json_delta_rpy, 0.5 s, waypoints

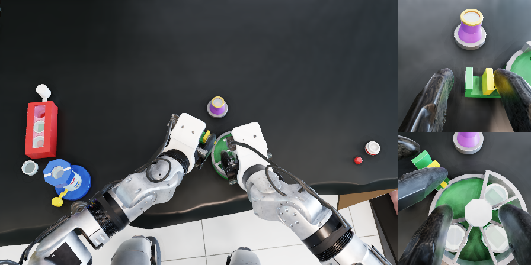R 308 -63 45, 64 25 -73, 35 -94 -2, 40. L 346 14 30, 75 -33 -57, -39 -92 2, 36. Camera 91 -8 723, 35 3 -94, 9 -100 0

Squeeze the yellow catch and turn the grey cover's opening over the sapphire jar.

{"right": {"position": {"x": 0.5, "y": -0.2, "z": -0.8}, "rotation": {"roll": -0.1, "pitch": 0.0, "yaw": -0.1}, "grip": 0.00}, "left": {"position": {"x": -0.8, "y": -2.5, "z": -0.3}, "rotation": {"roll": 0.5, "pitch": -0.5, "yaw": -0.5}, "grip": 0.00}}
